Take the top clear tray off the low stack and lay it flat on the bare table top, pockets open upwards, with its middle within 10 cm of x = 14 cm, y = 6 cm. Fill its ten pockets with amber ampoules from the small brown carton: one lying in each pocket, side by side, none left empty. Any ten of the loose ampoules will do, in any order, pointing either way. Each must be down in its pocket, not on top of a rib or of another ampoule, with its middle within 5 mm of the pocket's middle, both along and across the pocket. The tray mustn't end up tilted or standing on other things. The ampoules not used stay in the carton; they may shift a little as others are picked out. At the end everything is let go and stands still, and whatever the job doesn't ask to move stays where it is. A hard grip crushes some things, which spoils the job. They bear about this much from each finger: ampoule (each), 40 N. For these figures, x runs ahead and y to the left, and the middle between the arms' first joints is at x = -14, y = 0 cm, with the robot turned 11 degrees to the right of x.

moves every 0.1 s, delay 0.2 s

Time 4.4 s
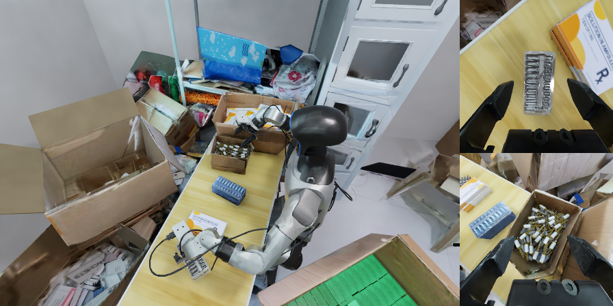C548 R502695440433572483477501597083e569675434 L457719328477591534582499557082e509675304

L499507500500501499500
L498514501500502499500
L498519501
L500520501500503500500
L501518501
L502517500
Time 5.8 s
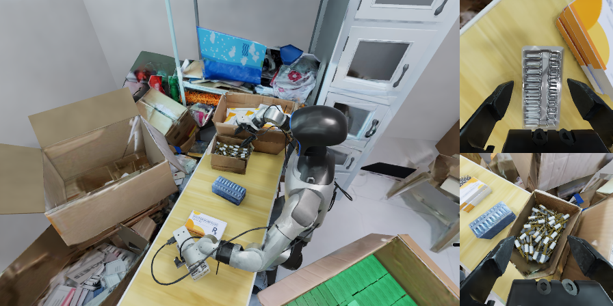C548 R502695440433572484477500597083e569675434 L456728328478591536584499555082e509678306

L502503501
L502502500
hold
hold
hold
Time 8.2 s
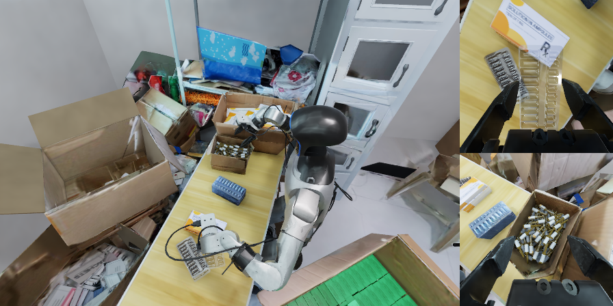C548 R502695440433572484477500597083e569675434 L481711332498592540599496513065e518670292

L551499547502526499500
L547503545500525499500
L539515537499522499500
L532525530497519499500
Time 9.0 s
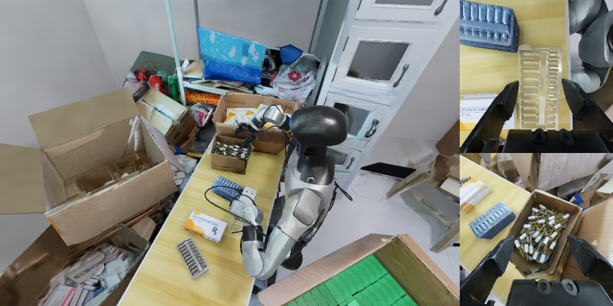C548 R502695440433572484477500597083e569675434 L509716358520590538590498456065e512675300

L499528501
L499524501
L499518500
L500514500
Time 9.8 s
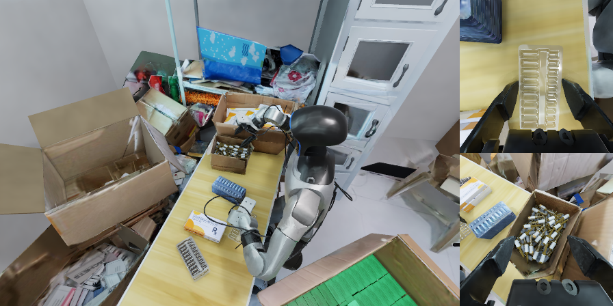C548 R502695440433572484477500597083e569675434 L509731358522591536587498451065e515679301

hold
R496502500505491498460 L501496500500500500518
R492504499510483496460 L501490500500500500518
R490507498513476494460 L499478498501500500512
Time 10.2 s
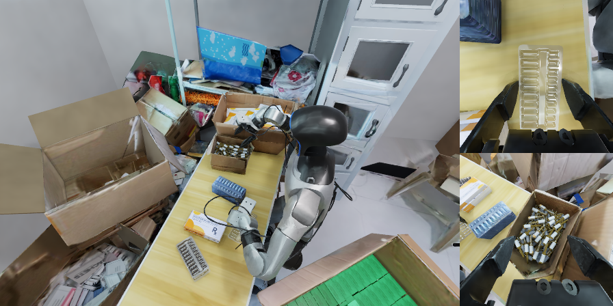C548 R502695441433573484476500597076e569674435 L509731358522591536587498451067e515679301

R491508497513474493468 L496470496501499500500
R493508497514472492480 L490464486505493498500
R493508497515472492492 L485461477509488497500
R494508498515472492500 L477466463513484497500
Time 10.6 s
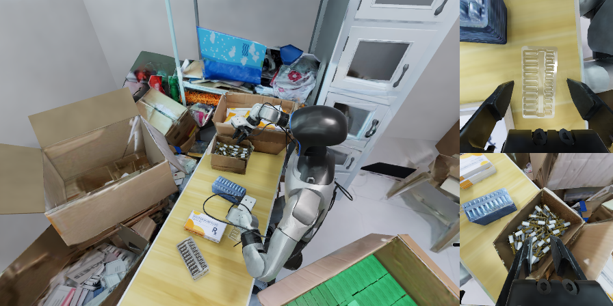C548 R499696440443579478451488586022e566668438 L508725356521591536588499452081e516676298

R494508499515472492500 L469470458516482499500
R494508500515472491500 L461474452518480500500
R494508501516472491500 L455473452519480501500
R495508502516472491500 L454473452518480502500e517498494
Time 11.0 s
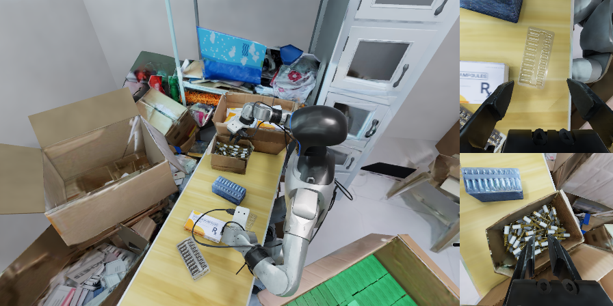C548 R496698439458588476423480561018e559663440 L503717340519586548595495470081e525666287

R495508500515472492500e479486499 L456475450515480502500e508506499
R495507500515472492500e478485498 L464480454512483501500
R495507500515472491500 L470483458510486501500
R495508500515472491500 L478487469507490501500
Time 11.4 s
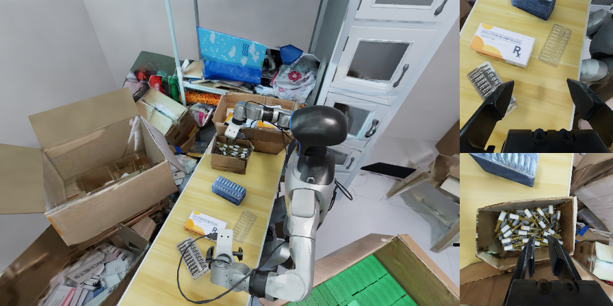C548 R494699440474595483406479528018e551660439 L489711323506575566600498493081e531664284

R494507500516472491500 L484490475505493500500
R494506502516472492500 L491493485503497500500
R493505502516472492500 L496495492e495490499
R492505502514474493500e477488488 L500498497e498487497
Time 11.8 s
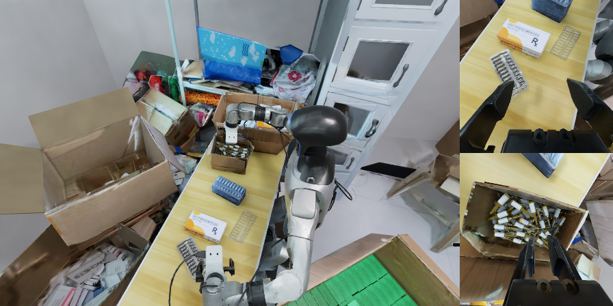C548 R492701440487599494401487491018e543656437 L482707313499570571600499503081e528666285

R491504501513477493500e477487487 L499497499
R495503501508486495500 L498498500
R499503500504494497500 L497496499
L497496499
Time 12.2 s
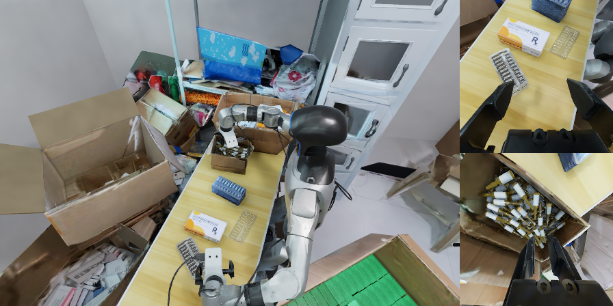C548 R489702441494600507407497464018e536653434 L482708312500570571600497502081e527664285

R497498499 L498497499
R497498499 L499498499
R498498499
R498498499
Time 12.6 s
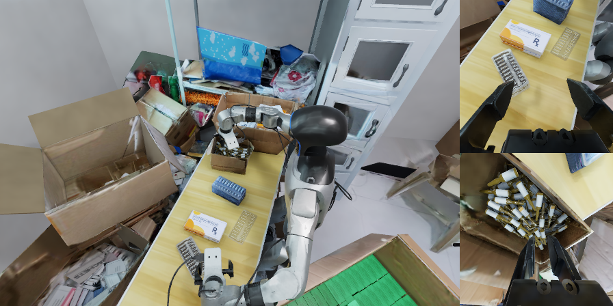C548 R489704441497599510409501458018e535653433 L482707312499569572600498503081e527664285

R498498499
R498498500
hold
hold
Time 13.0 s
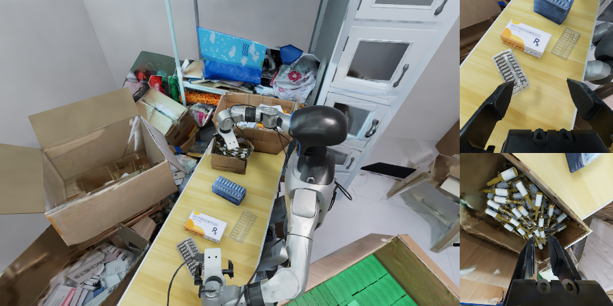C548 R489703441496599510409501458018e534653433 L482707312499569572600498503081e527663285

hold
hold
R500509498
R501518496
R502524497500501500500
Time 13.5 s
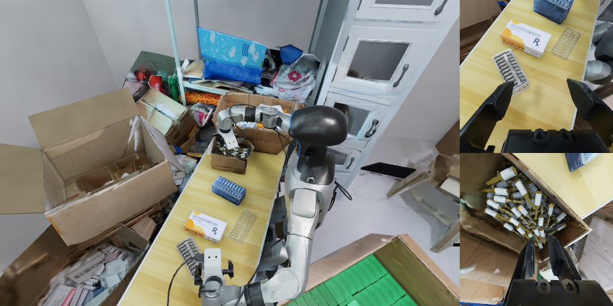C548 R488703440496599510409501458018e534653432 L482707312499569572600498503081e527663285

R502524499
R501520500
R502518502
R503515503
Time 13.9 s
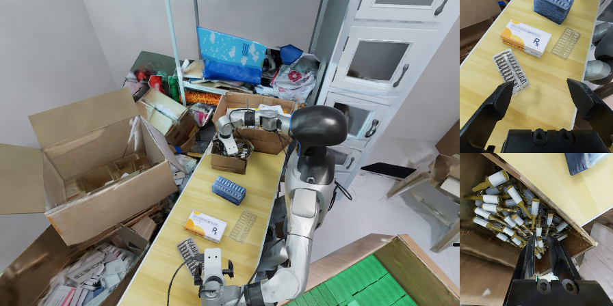C548 R488710438495600509409499458018e534656432 L482707312499569572600498503081e527663285

R503512503
R503508503
R503506502
R504506501
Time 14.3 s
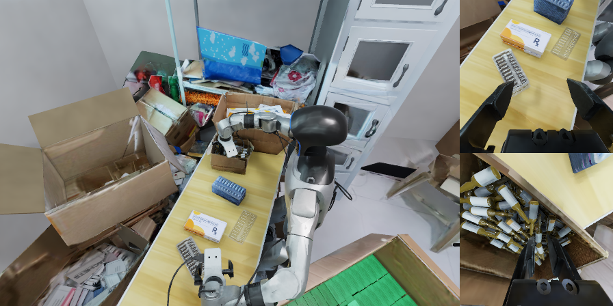C548 R488714439494599509409499459018e534658431 L482707312499569572600498503081e527663285

R504506501
R505506501
R505506501
R505505500
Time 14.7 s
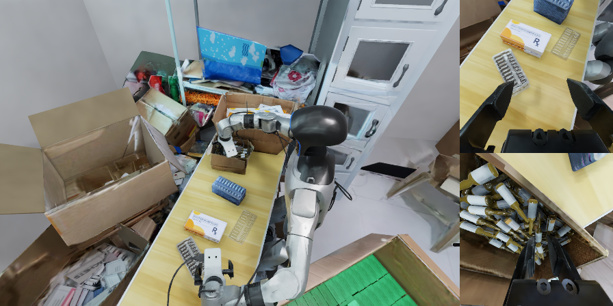C548 R487714439494599509409498459017e533658431 L482707312499569572600498503081e527663285

R505505501
R505505501
R505505501
R505505501
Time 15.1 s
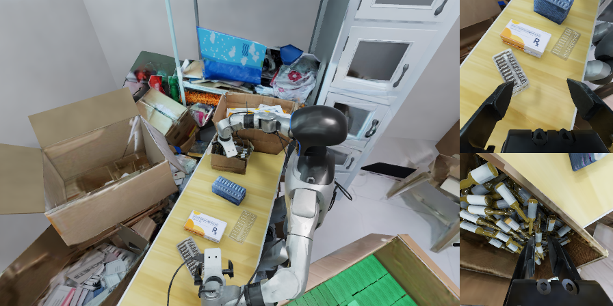C548 R487714439494599509409498459017e533657431 L482707312499569572600498503081e527663285

R505505501
R504505501
R502496499
R500488498
R497480495498507499500
R491473493494514503500
R488474493490523505500
R489477493488527506500
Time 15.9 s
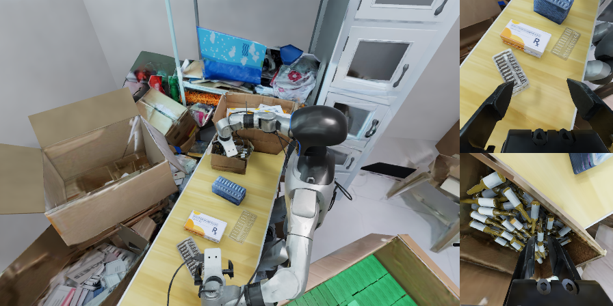C548 R488711438498600509408502462017e533657431 L482707312499569572600498503081e527663285

R488481492487530507500
R486483490487530507500
R486489491487529506500
R486493491488527506500e498496499
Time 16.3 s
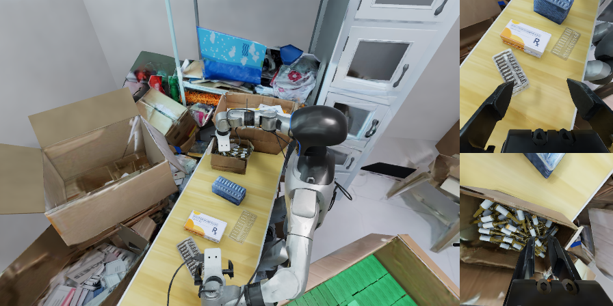C548 R485705435493600499401493492017e533656431 L482707312499569572600498503081e527663285

R490495492492516504500e499495500
R495496497496508502500
R497495500499502502500
R497495501
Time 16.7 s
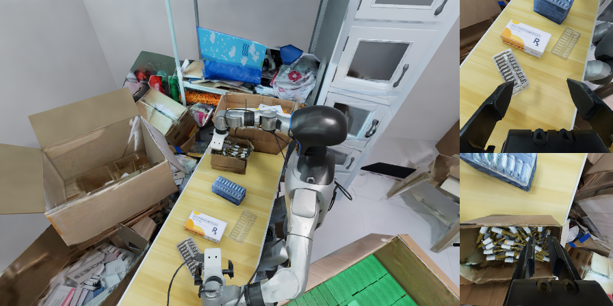C548 R482704432488599490403490520017e533655431 L482707312499569572600498503081e527663285

R497494501
R497495501
R497495500
R498496500
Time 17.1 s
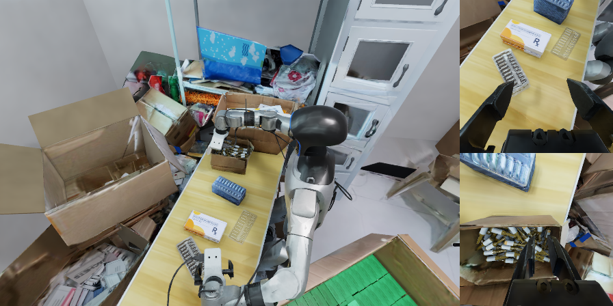C548 R481704433487599490403489521017e533655431 L482707312499569572600498503081e527663285

R499498500
hold
hold
hold
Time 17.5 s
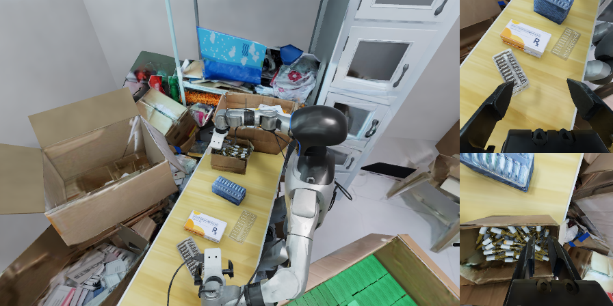C548 R481703433486598490403488521017e533655431 L482707312499569572600498503081e527663285

R499508500
R499517500500498500500
R500524501
R501527501501497499500
R502524502
R503521502
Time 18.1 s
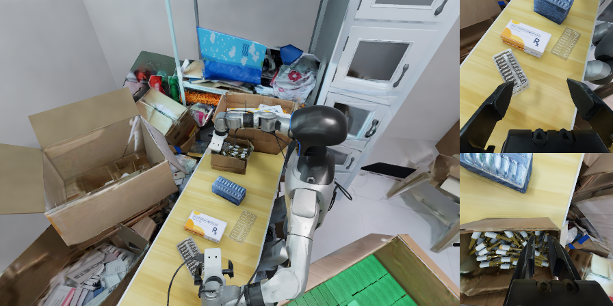C548 R480708432484598488403487520017e532657430 L482707312499569572600498503081e527663285

R503517502
R503514501
R503510501
R504507501
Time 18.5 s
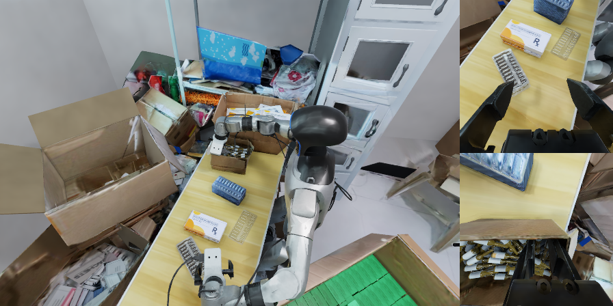C548 R479713432484598488403487519017e531659429 L482707312499569572600498503081e527663285

R504506500
R504506500
R503505501
R503505501
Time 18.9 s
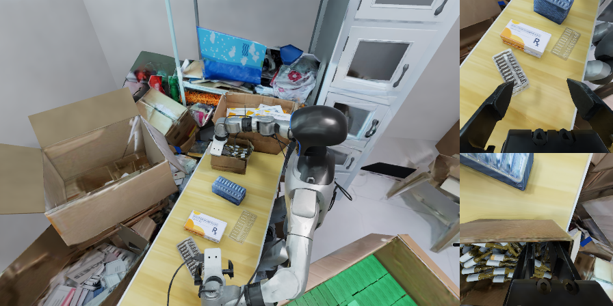C548 R480714432484598488403487519017e531660428 L482707312499569572600498503081e527663285

R503504501
R502503499
hold
hold
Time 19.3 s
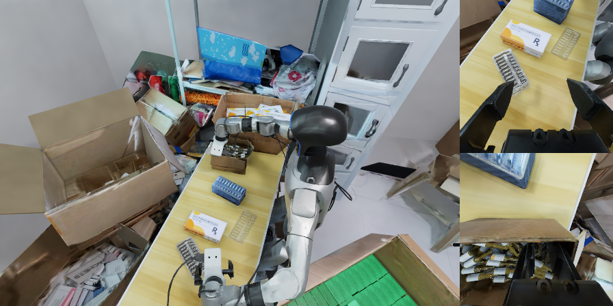C548 R480715433485598489403488519017e531660428 L482707312499569572600498503081e527663285

hold
hold
R501501500500500499489
R500501500500500499489
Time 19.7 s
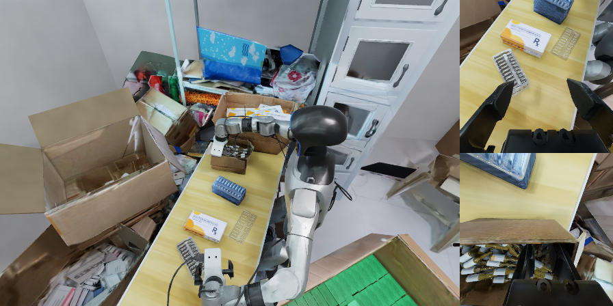C548 R480715432485598489403488518017e531660428 L482707312499569572600498503081e527663285

R500500501
hold
hold
hold
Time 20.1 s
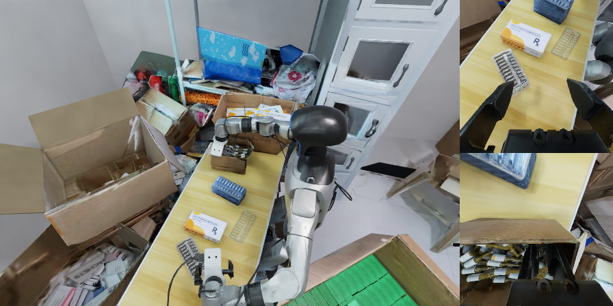C548 R480715432486598489402488518009e531660428 L482707312499569572600498503081e527663285

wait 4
R500493501
R501486503
R501472504
R499460506
R500454492498490503500
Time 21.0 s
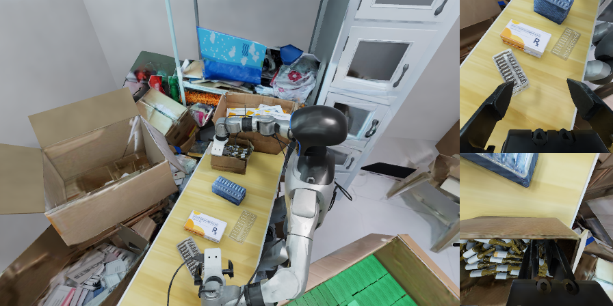C548 R482713434488599490402490518009e532659429 L482707312499569572600498503081e527663285

R502454479497481503500
R505468460496472503500
R505482447496468504500
R508492440496466504500
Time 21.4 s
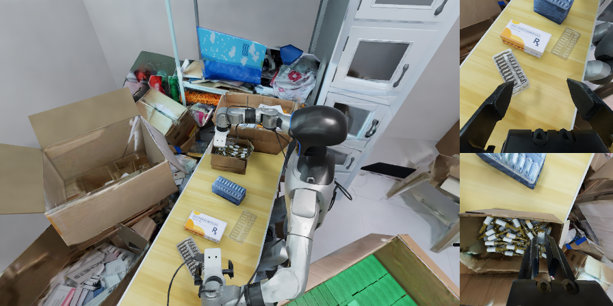C548 R483701432489599489401489506009e534654432 L482707312499569572600498503081e527663285

R510496438496466504500e498495499
R512501435497467503500e493496495
R515507430497466503500
R516513429497468503500
